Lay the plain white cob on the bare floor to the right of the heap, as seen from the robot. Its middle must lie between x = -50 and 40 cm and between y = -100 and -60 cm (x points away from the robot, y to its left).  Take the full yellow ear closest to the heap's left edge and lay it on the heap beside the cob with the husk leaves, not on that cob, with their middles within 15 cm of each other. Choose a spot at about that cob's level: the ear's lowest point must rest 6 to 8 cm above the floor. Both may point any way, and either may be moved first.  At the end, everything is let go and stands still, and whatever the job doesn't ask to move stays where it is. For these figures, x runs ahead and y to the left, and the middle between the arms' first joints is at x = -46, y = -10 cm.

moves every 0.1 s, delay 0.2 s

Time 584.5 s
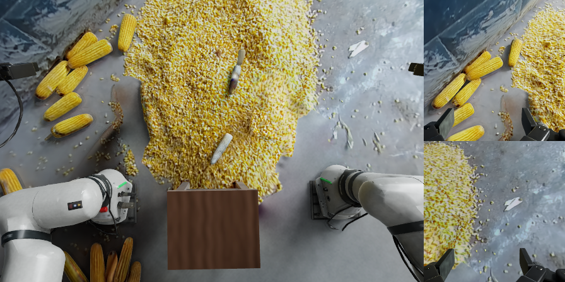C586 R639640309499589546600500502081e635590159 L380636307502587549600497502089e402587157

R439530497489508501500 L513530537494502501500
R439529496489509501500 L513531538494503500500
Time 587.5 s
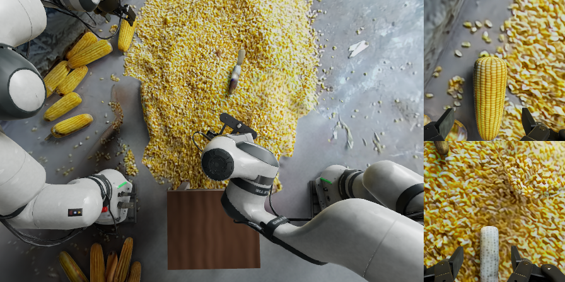C586 R514699263514597521584500446066e596571204 L409714383500600500598500480089e397590279

hold
hold
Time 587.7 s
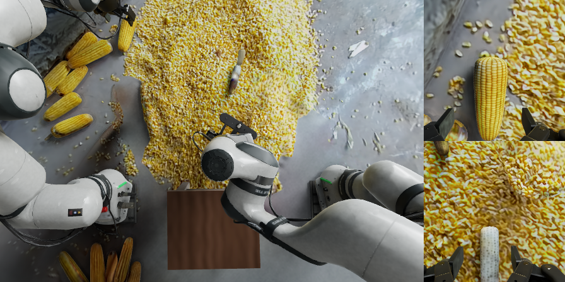C586 R514699263514597521584500446066e596571204 L409714383500600500598500480089e398590279

hold
R496510493494500504500 L500512499500502500500
R492521486488500508500 L500523498500503500500
R491528485485500510500 L501531497500503499500
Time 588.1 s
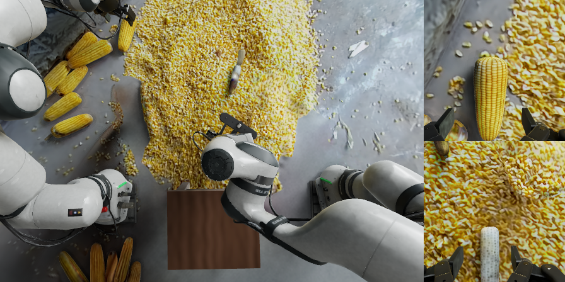C586 R514699263513597520584500446066e596571205 L408714383500600500598500480089e398590279

R491528485486500509500 L501529497501504499500
R492523488491500506500 L500520498
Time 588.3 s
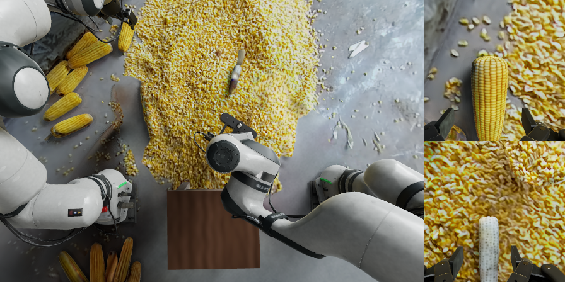C586 R512704260507599510584500445066e595571207 L409720382500600499597500478089e398592281

R495520494497500502500 L500516498
R498512499500500500460 L500508500500500500460
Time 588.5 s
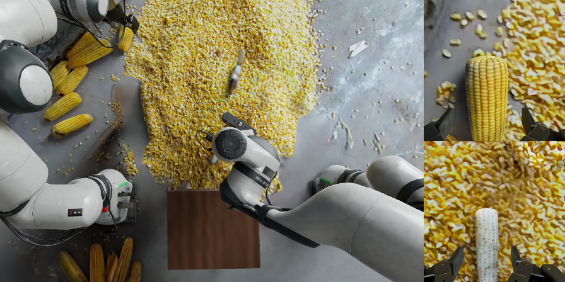C586 R511709257501600501584500445066e593572210 L409726382500600500597500475089e398594283

R498505498500500500460 L500502501500500500460
R499499500500500500460 L500498501500500500460
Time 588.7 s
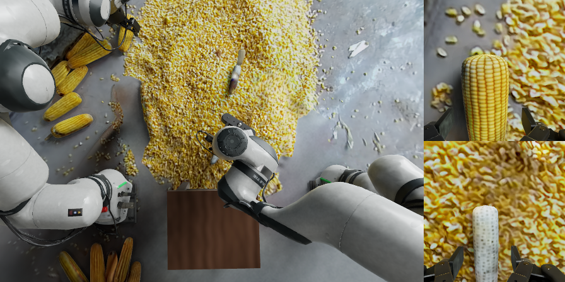C586 R510713256500600500584500445065e591573210 L409729382500600500597500475088e398596283

R500499501500500500460 L500499499499500500460
R500500500500499500460 L500500499499500500460
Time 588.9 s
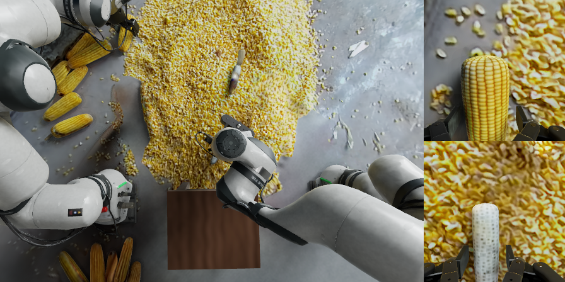C586 R510713256499600500584500445048e590573209 L409729382500600501597500475071e398596284

R500500500500499500467 L501499499500500500460
R500500500500500500469 L501499500500500499460
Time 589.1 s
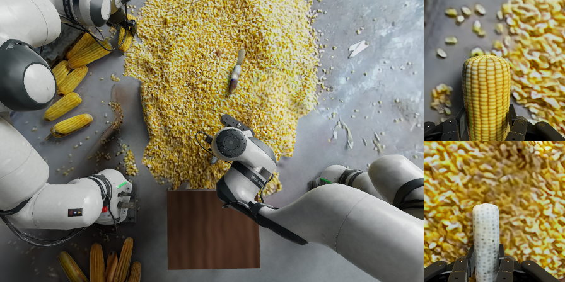C586 R510713256499600500584500445032e590573209 L408729382500600500597500475056e398596284

R500500500500500500469 L501499500500500499460
R500500500500500500469 L500499500500500500460
